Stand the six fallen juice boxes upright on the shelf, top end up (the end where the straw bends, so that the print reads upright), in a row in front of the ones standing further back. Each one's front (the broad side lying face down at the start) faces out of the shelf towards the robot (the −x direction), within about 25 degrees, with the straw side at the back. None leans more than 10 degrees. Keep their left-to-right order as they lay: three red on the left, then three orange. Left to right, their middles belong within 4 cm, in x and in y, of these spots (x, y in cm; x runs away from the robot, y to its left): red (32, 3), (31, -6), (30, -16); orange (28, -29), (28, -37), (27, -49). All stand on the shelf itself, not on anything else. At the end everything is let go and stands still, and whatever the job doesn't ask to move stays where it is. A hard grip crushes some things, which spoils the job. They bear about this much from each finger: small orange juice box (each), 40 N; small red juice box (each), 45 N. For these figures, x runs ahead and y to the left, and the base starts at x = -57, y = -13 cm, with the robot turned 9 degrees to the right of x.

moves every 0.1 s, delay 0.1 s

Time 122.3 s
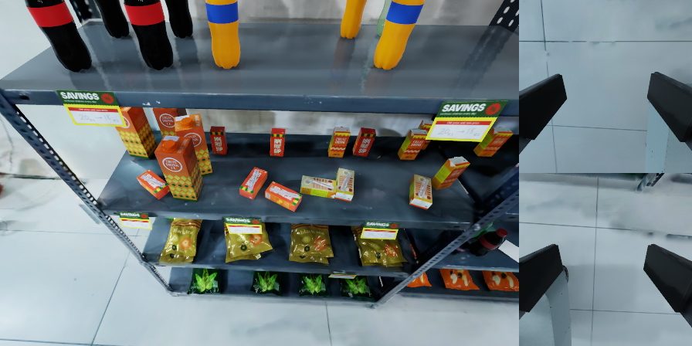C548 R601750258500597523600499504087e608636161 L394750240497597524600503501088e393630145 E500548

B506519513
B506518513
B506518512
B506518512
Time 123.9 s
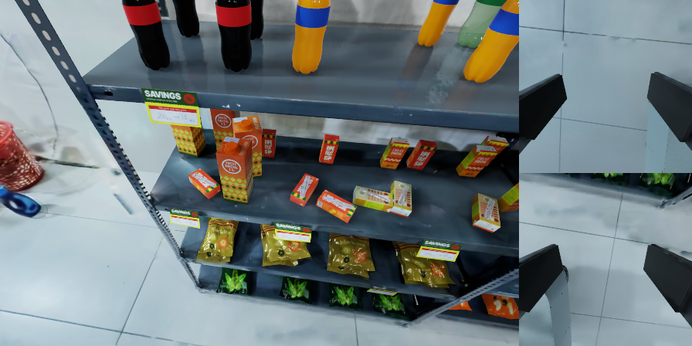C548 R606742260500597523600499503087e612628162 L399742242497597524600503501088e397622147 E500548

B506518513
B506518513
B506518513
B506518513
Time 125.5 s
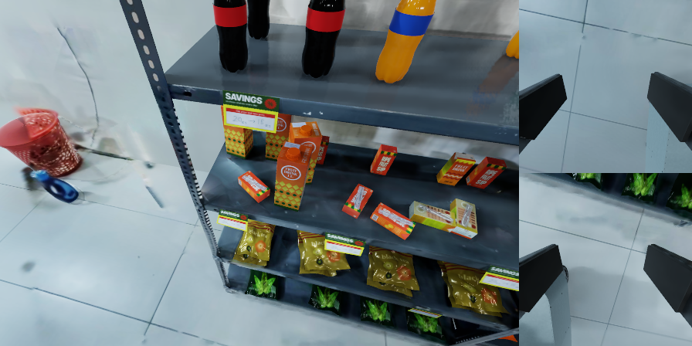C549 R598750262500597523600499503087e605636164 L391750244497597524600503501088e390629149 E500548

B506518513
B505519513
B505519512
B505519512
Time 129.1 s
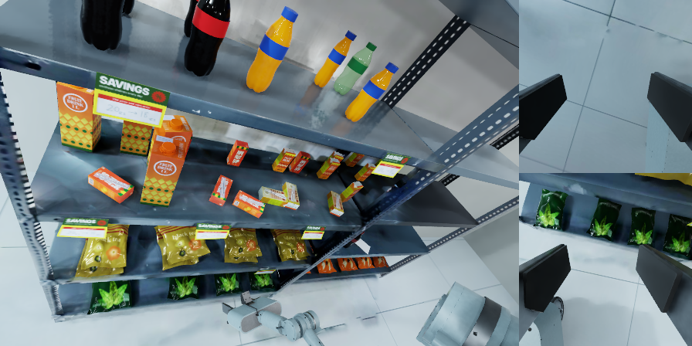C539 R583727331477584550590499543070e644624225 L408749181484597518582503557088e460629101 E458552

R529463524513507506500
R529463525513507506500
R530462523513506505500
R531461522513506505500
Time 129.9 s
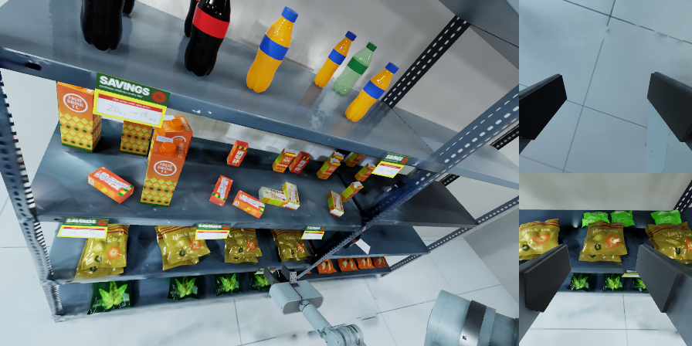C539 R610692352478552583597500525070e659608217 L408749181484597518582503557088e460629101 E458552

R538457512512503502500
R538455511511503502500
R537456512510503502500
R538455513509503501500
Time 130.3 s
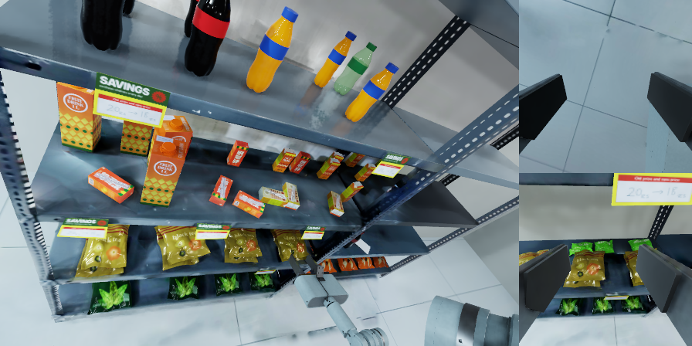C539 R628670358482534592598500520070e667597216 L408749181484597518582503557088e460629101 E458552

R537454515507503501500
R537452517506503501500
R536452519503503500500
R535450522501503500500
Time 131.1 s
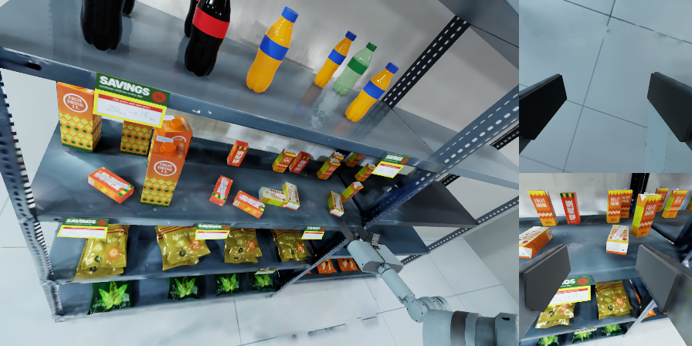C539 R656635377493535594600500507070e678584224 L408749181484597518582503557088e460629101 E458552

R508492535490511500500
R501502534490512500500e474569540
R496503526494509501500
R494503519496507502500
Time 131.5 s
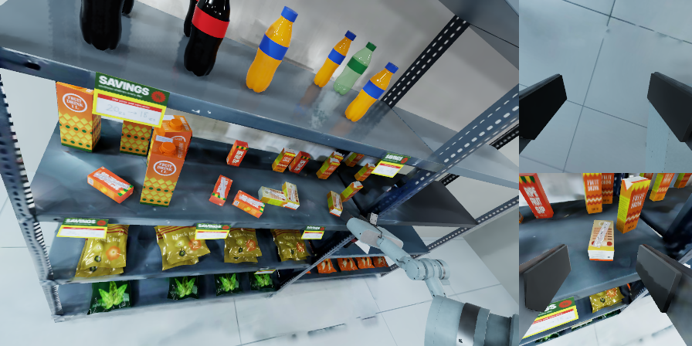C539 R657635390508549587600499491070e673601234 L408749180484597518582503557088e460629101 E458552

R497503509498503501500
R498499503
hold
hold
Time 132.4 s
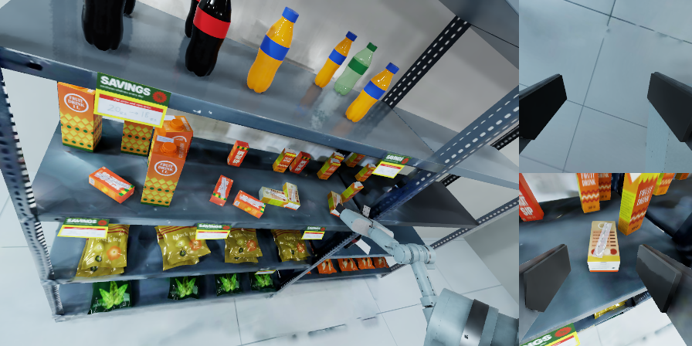C539 R658642399510551586599500489070e670608246 L408749181484597518582503557088e460629101 E458552

R503521525
R501516517
R500512511
R500510506
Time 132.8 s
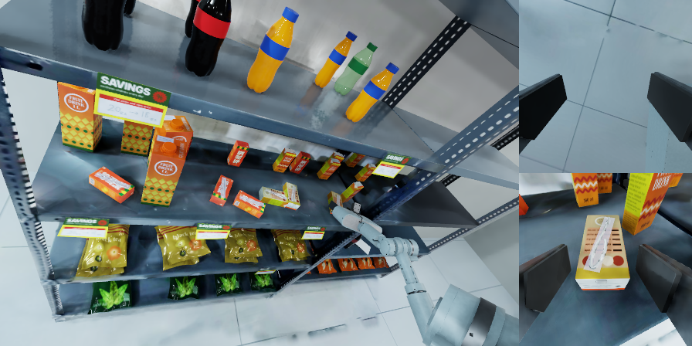C539 R659650407510551586599500489070e669611253 L408749181484597518582503557088e460629101 E458552

R500505503
hold
hold
hold
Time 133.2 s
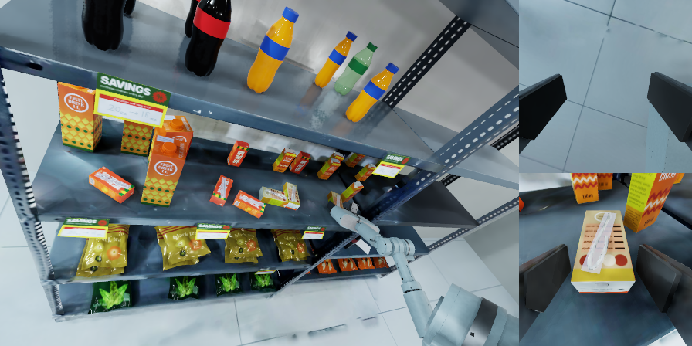C539 R659651408509551586599500489068e668611254 L408749181484597518582503557088e460629101 E458552

R500500500499499500495
R500500500499499500495
R500499500500500499491
R500500500500500500491
R500500500500500500491
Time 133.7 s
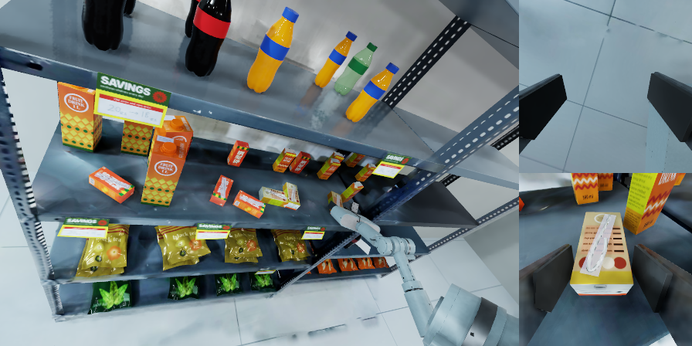C539 R659651408509551586599500489056e669611255 L408749181484597518582503557088e460629101 E458552

R500500500500500500491
R499500500500500500491
R500500500500500500491
R500500500500500500491
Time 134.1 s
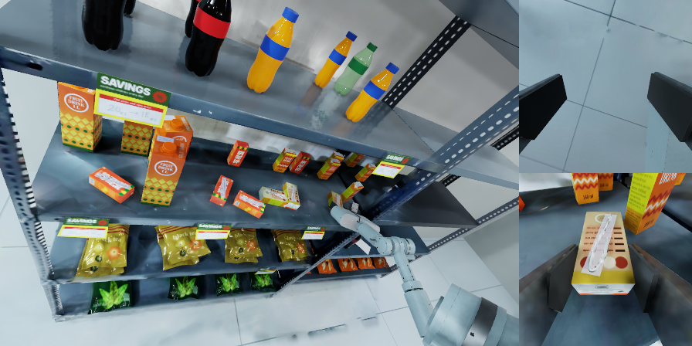C539 R659651408509551586599500489046e669611255 L408749181484597518582503557088e460629101 E458552

R500500500500500500491
R500499500500500500491
R500500500500500500491
R500500500500500500495
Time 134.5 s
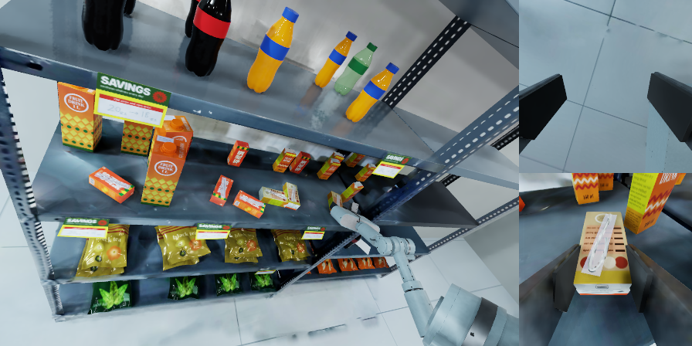C539 R659651408509551586599500489042e669611255 L408749181484597518582503557088e460629101 E458552

R500501500500500500495
R494492496500498500495
R489485491500497500505
R475485480500492500500
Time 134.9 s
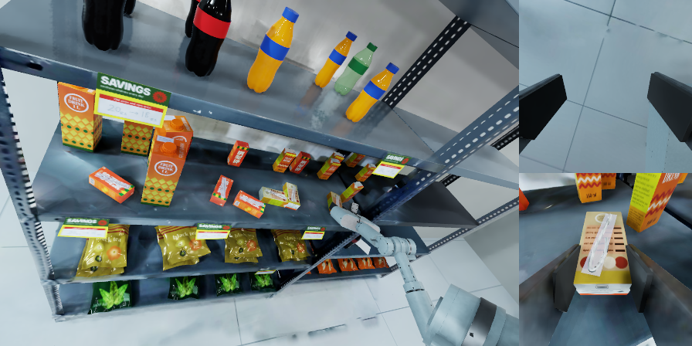C539 R656648406507551586600500492042e671608252 L408749181484597518582503557088e460629101 E458552

R463488471500488500500
R458493465500487499500
R455496463500486500500
R459499466499487500500
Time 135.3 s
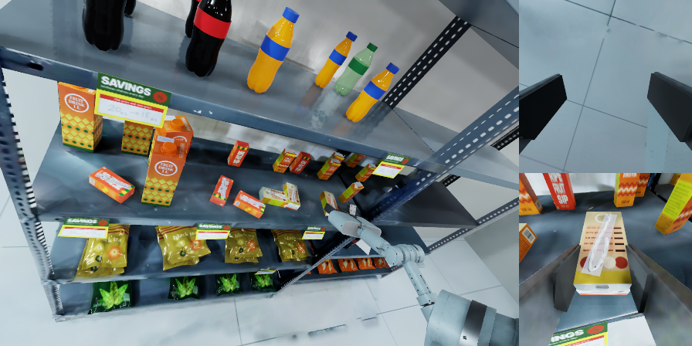C539 R637644391489551585599500513042e677598243 L408749181484597518582503557088e460629101 E458552

R463501467499488499500
R473501477500492500500
R481501483500494500500e503492492
R491501492
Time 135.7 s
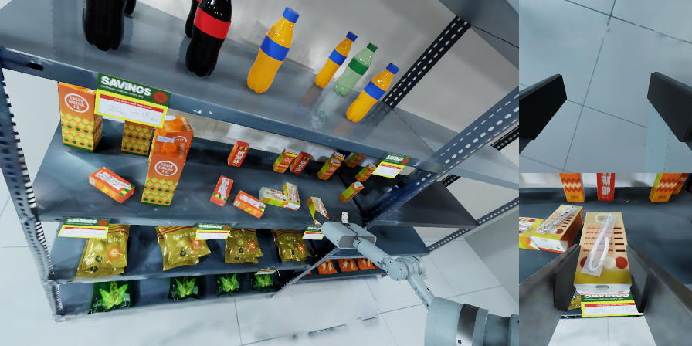C539 R626643382479551583597500525042e680592239 L408749181484597518582503557088e460629101 E458552

R499501498
hold
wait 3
R500509501
R500518501
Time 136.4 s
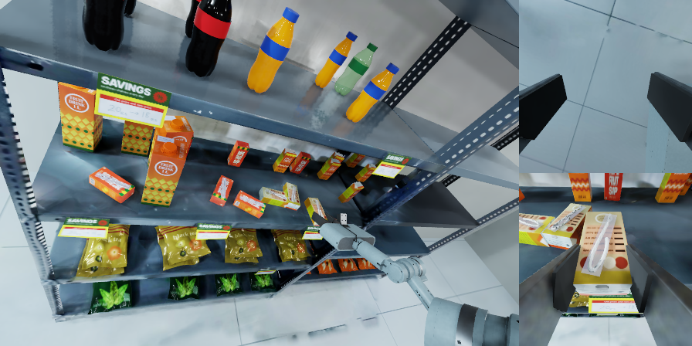C539 R626645382478551583597500525043e680592238 L408749181484597518582503557088e460629101 E458552

R499517500
R500512500
R500506500
hold
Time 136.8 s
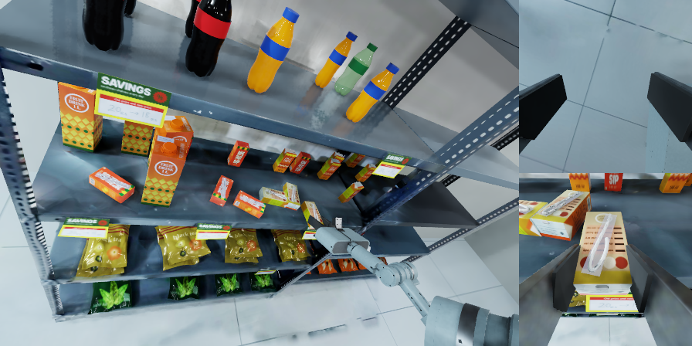C539 R626651382479551583597500525043e679594238 L408749181484597518582503557088e460629101 E458552

hold
hold
hold
R500500500500501500533
R500500500500501500533
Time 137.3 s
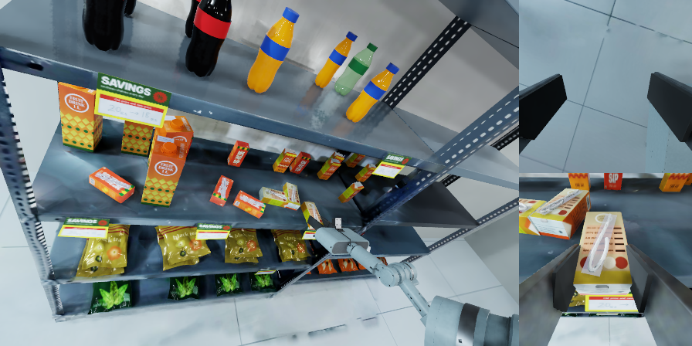C539 R625650382479551584597500525066e679594238 L408749181484597518582503557088e460629101 E458552

R500500500500500501517
hold
hold
hold
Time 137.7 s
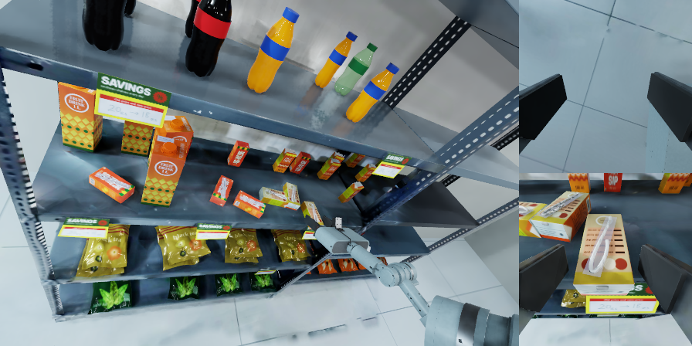C539 R626650382479551584597500525075e678594237 L408749181484597518582503557088e460629101 E458552

R500498500506500501500
R500496500512500503500
R501499498519500506500
R501498497525500507500
R502502495526501507500
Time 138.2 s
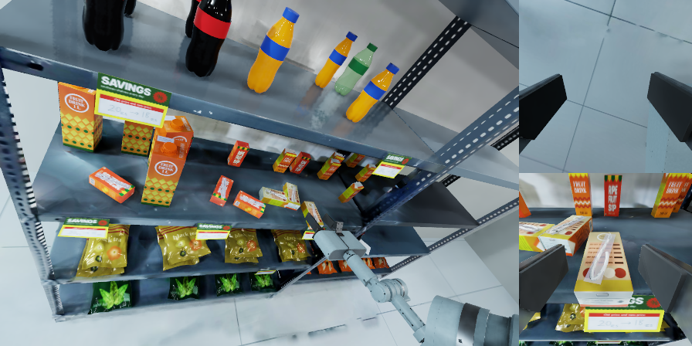C539 R626647382476522594597500525075e675598234 L408749181484597518582503557088e460629101 E458552

R500500497527500508500
R500501497528500508500
R500502498528500507500
R499503498529500508500
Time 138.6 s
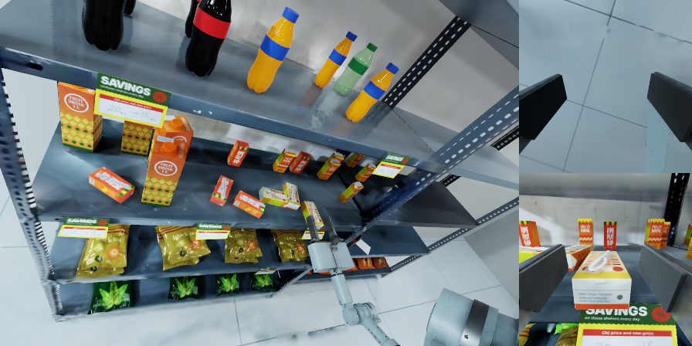C539 R626646381476476594597499525075e664613240 L408749181484597518582503557088e460629101 E458552

R500503499528501508500
R502507500525501507500
R500503501524500507500
R500503502517501505500
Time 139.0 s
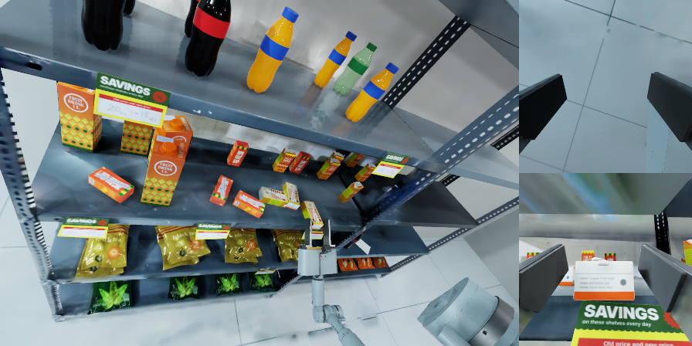C539 R626646379480438576597500525075e645630257 L408749181484597518582503557088e460629101 E458552

R499502503512501504500
R499500502506500502500
R500499502
hold
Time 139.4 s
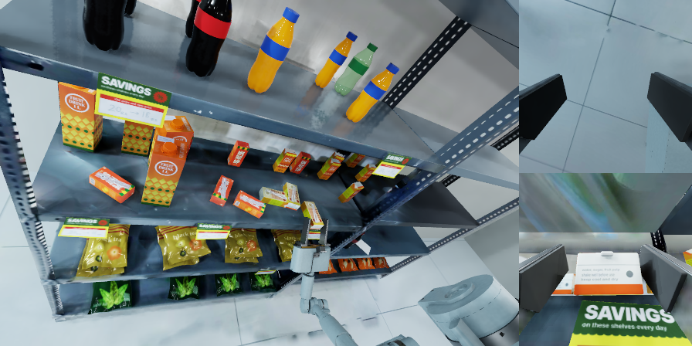C539 R625647380483430569597500525075e636635270 L408749181484597518582503557088e460629101 E458552

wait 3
R501500499500500500495
R501500500500500500495
R500500500500500500491
R500500500500500500491
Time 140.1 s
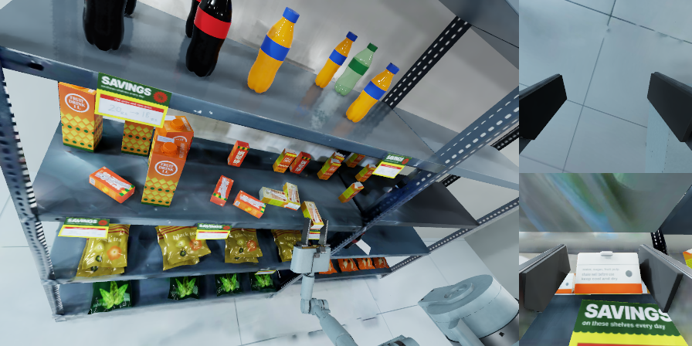C539 R625647380482430569597500525066e636635270 L408749181484597518582503557088e460629101 E458552

R501500500500500500491
R500500500500500500491
R500500500500500500491
R500500500500500500491
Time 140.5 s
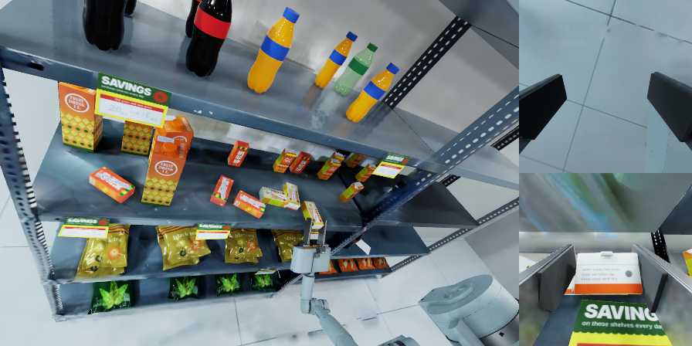C539 R625647380483430569597500525053e636635270 L408749181484597518582503557088e460629101 E458552

R500500500500500500491
R500500500500500500491
R500500500500500500491
R500500500500500500495
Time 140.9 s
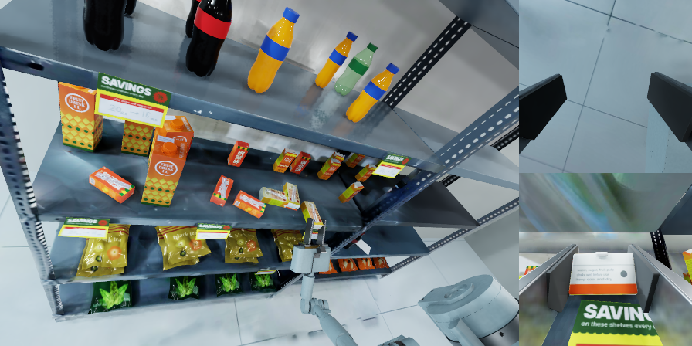C539 R626647380483430569597500525048e636635269 L408749181484597518582503557088e460629101 E458552

R500500500500500500495
R501492502495500499495
R501484505491500498505
R504477508484499496500
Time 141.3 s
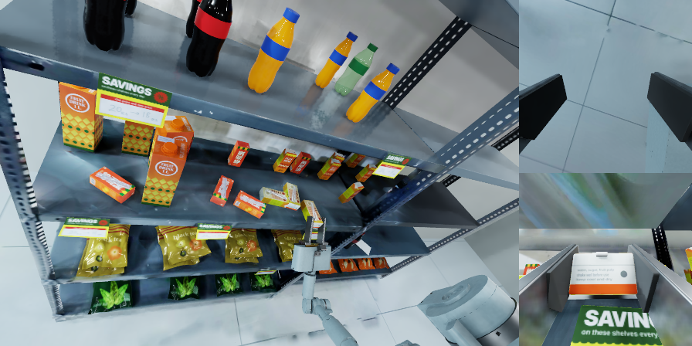C539 R626643383481439577597501525048e646628259 L408749181484597518582503557088e460629101 E458552

R507470512479499494500
R509474514476499492500
R512484516474498492500
R510482519474498493500
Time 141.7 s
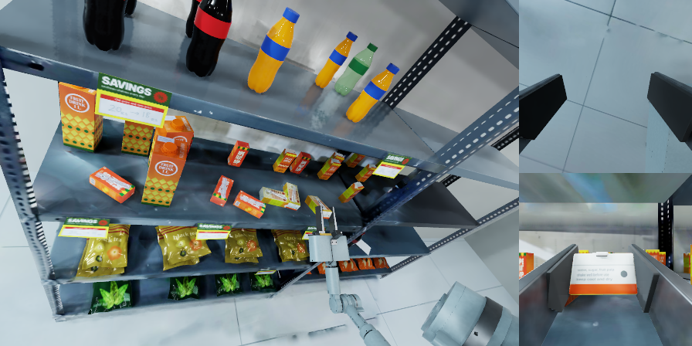C539 R630634391476474594597501525048e668610246 L408749181484597518582503557088e460629101 E458552

R509484521474499492500
R507485522475498492500
R506487524475498492500
R503489525474498492500
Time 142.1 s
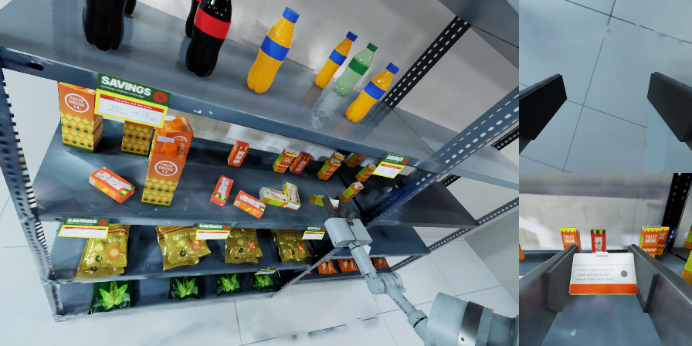C539 R635631401474517595597501526048e684585252 L408749181484597518582503557088e460629101 E458552

R500489525474498492500
R497493526475498491500
R495496526474498491500
R495503522477499492500
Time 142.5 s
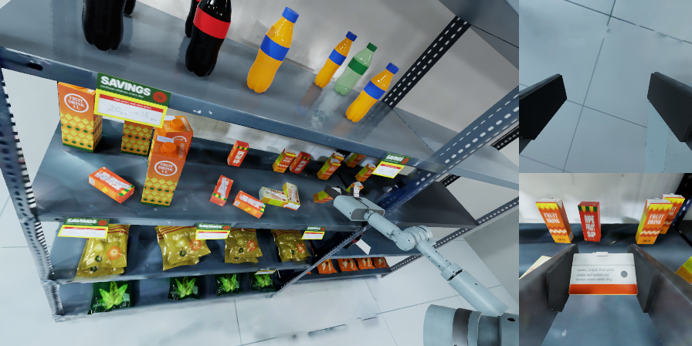C539 R635629410477551583596501527048e690564269 L408749181484597518582503557088e460629101 E458552

R492506519481498493500
R496510513487499496500
R496510510492499498500
R499511506494500498500
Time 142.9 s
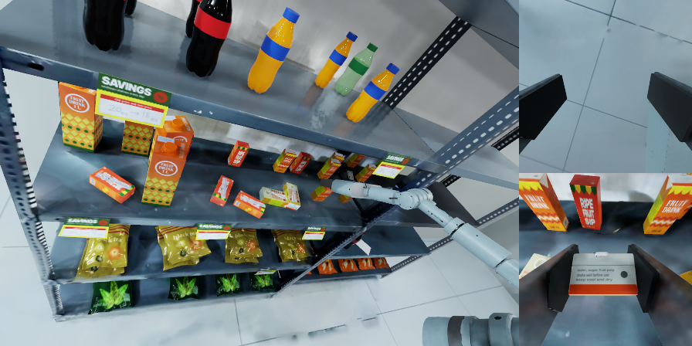C539 R633632416479569569596500528048e689550287 L408749181484597518582503557088e460629101 E458552

R499509503497500499500
R499504501
hold
hold
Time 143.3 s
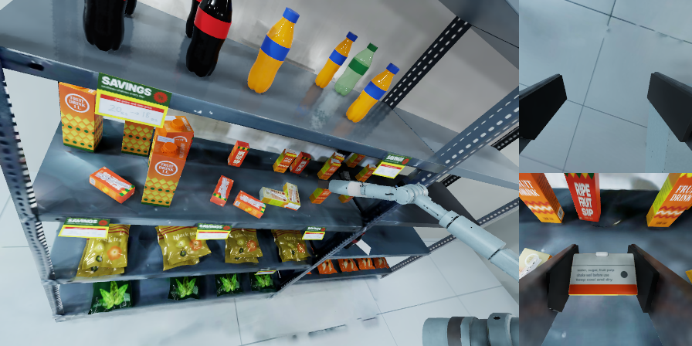C539 R633635416480571567596500528048e687548291 L408749181484597518582503557088e460629101 E458552

hold
R500500501500500500517
R500500501500500500517
R501500500500500500506
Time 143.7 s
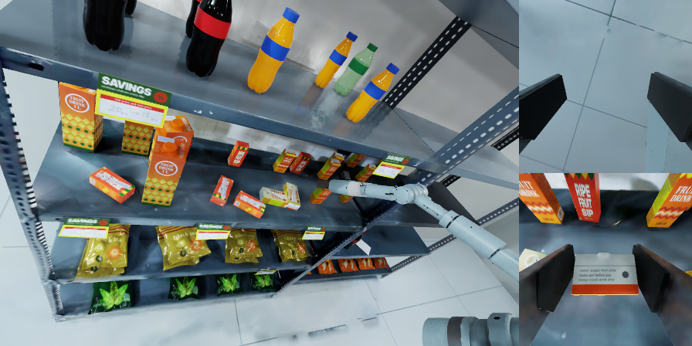C539 R633635417480571567596500528065e687548291 L408749181484597518582503557088e460629101 E458552

hold
hold
hold
R504499488
R507498477501501500500
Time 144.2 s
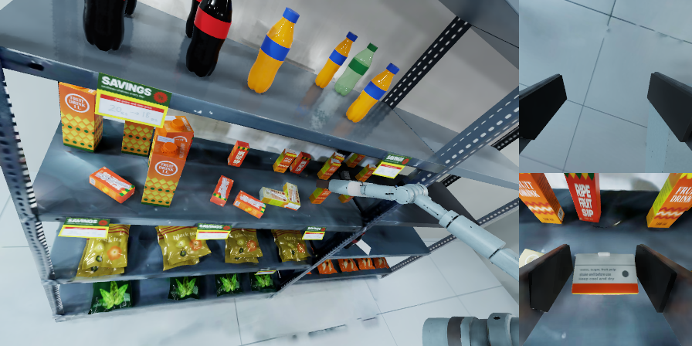C539 R633634415480571567596500529065e688550287 L408749180484597518582503557088e460629101 E458552

R510498464503499501500
R510498454504496501500
R503500456504490502500
R495500463505484503500
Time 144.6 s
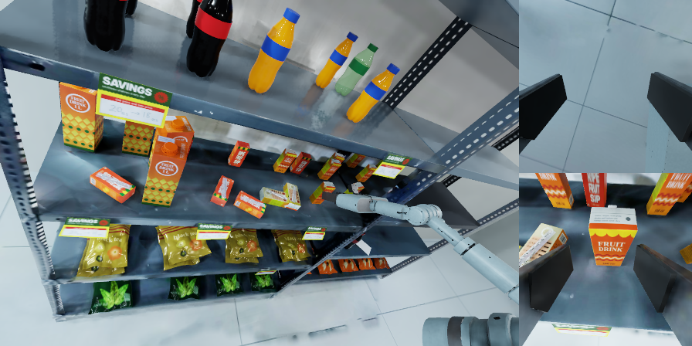C539 R635633398473567569593499538065e692557270 L408749181484597518582503557088e460629101 E458552

R488502473504480504500
R482503480504477504500
R474499490504476505500e489550498
R470499495503475505500
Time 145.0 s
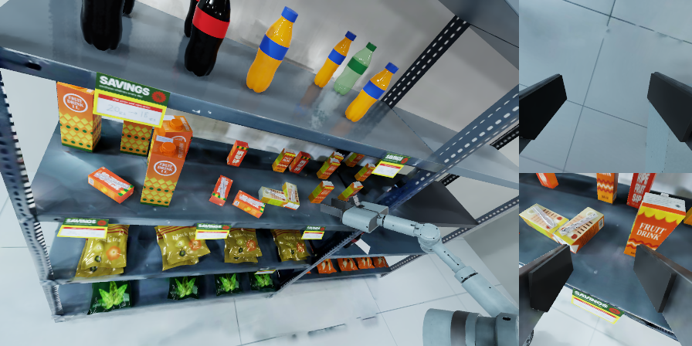C539 R627635388446562557573500568065e690570262 L408749181484597518582503557088e460629101 E458552

R466497501503475504500
R464498504502476503500
R462498508502477502500
R462499510501477501500
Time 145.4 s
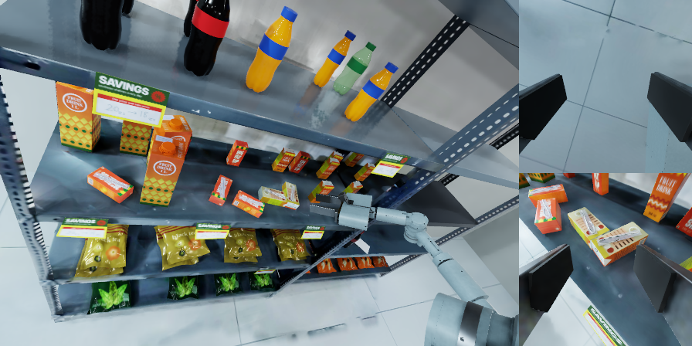C539 R611636388426557535543501590065e685580277 L408749181484597518582503557088e460629101 E458552

R463503510500476500500
R466502514501476500500e466531560
R471503517502478500500e454543556
R477505516501481500500
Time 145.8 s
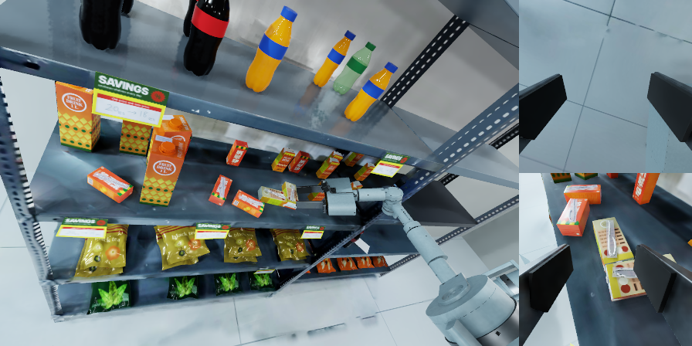C539 R597639391419558505507502600065e674587300 L408749180484597518582503557088e460628101 E458552

R481503515501486500500
R487501513501491500500
R494502505501496500500
R497498503e493505503
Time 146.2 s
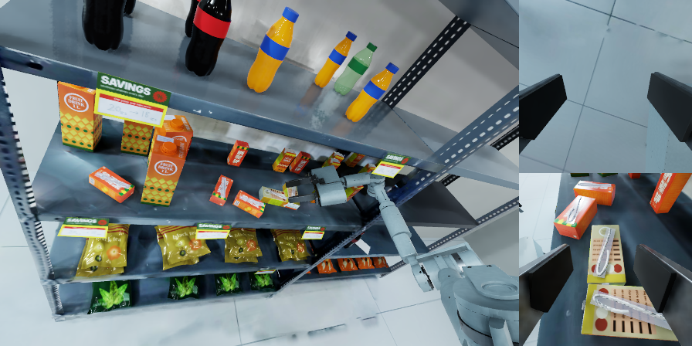C539 R591640396419558493492501600065e661596314 L408749180484597518582503557088e460628101 E458552

Re495504501
hold
hold
hold
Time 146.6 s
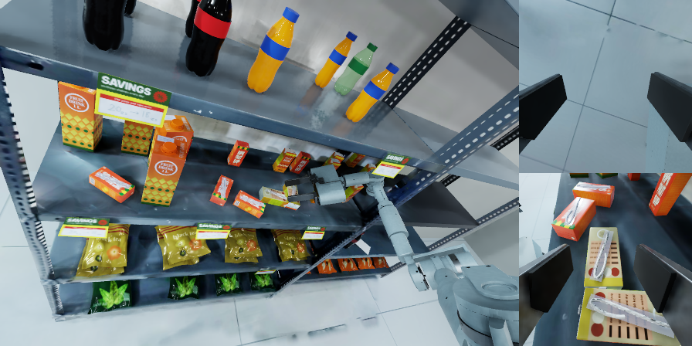C539 R591641396419559493492500600065e658598314 L408749180484597518582503557088e460628101 E458552

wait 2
R492508499
R483517499
R482519498
R484519498
R488515498e487513500
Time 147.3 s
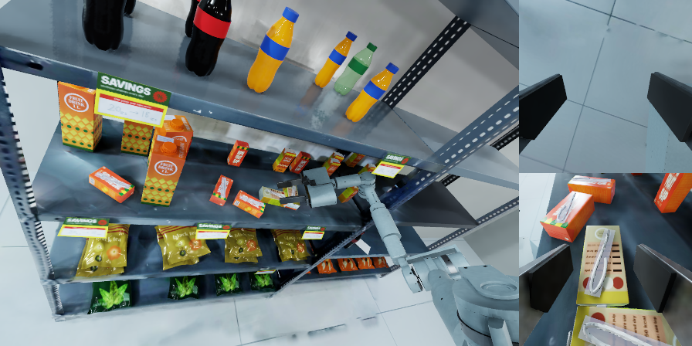C539 R584649395419559493492500600065e656602314 L408749180484597518582503557088e460628101 E458552

R493511498e488512500
R497504500
hold
hold
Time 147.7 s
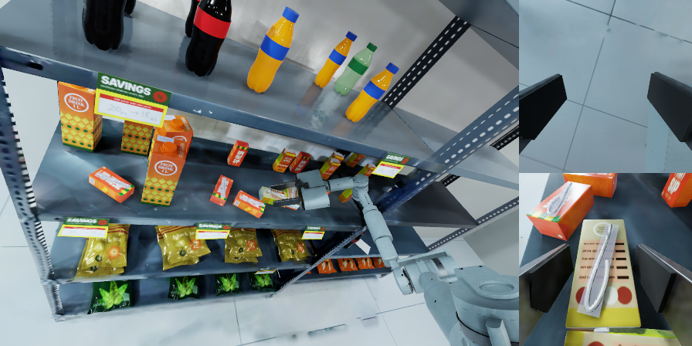C539 R583651395419559493492500600065e653604314 L408749180484597518582503557088e460628101 E458552

hold
R500500500500499500495
R500500500500499500495
R500500500500500500491
R500500500500500500491
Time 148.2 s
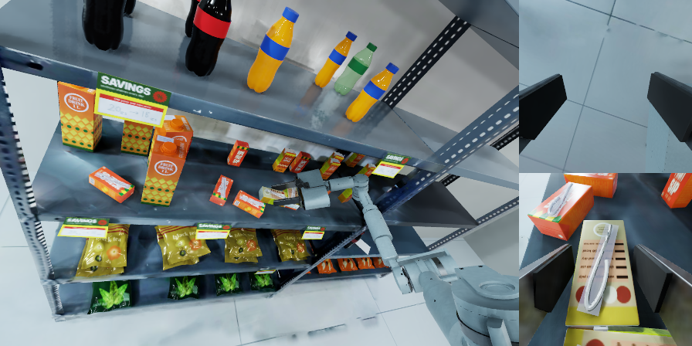C539 R583651395419559493491500600056e653604314 L408749180484597518582503557088e460628101 E458552

R500500500500500500491
R500500500500500499491
R500500499500500500491
R500500500500500500491
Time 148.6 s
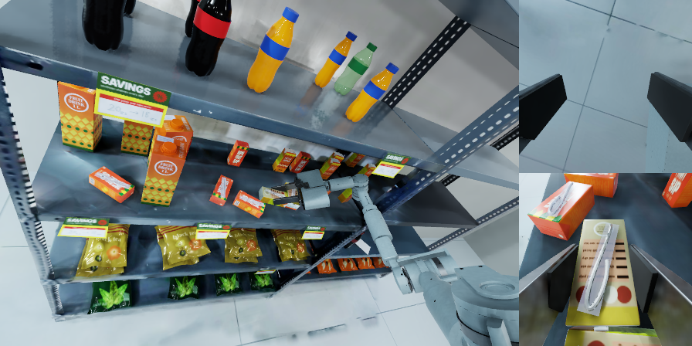C539 R583651395419559493491500600044e653604314 L408749180484597518582503557088e460628101 E458552

R500501500500500500491
R500500500500500500491
R500500500500500500495
R500499500500500500495
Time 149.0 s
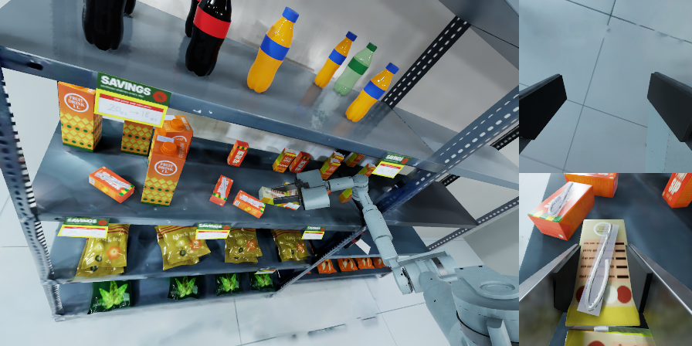C539 R583651395419559493491500600042e654604312 L408749180484597518582503557088e460628101 E458552

R495495498500504500495
R488490497500508502505
R490490491500515502500
R496492488499523501500
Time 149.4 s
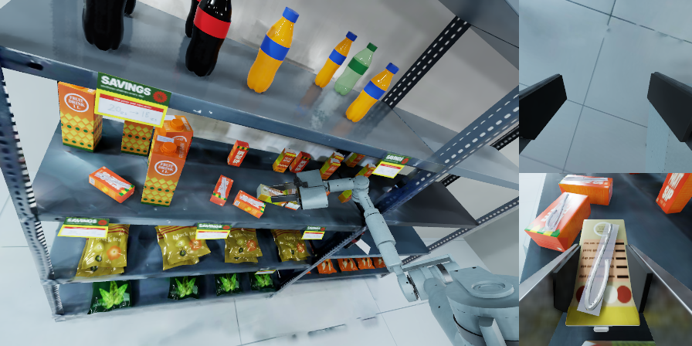C539 R578647395418557505506500600042e660603304 L408749180484597518582503557088e460628101 E458552

R502494484499526500500
R506498483499527499500
R510503480498527498500e530484445
R510500483499527499500e524483453
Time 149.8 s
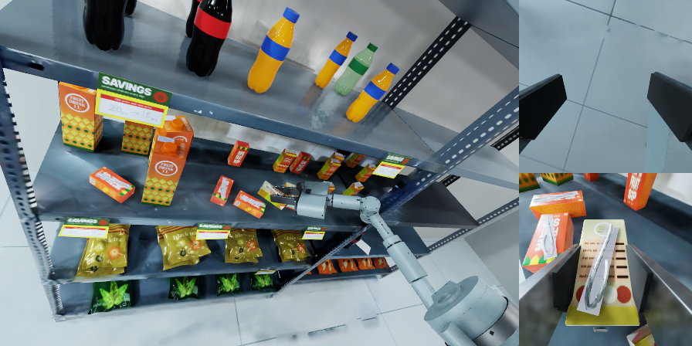C539 R582644389430558542552501585042e677595281 L408749181484597518582503557088e460628101 E458552

R510501485500527499500
R511501485500527498500
R513505483499526498500
R514501487500529499500
